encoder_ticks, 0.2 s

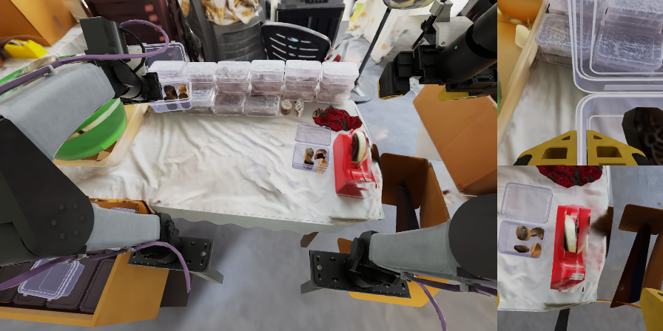R joints -14 78 97 -84 -5 -12, 275 -279 304, 43 -1 -90, 0 -100 1, 93. L joints 14 73 61 -27 -3 2, 366 335 233, 73 25 -63, 27 -96 -6, 2. Camera -87 -14 550, 57 11 -82, 11 -99 -6
1893,2938,3151,1096,1987,1908,93,2213,2883,2741,1743,2015,2068,2

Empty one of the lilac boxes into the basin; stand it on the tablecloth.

1893,2938,3151,1096,1987,1908,93,2293,2926,2890,1594,2073,2208,0
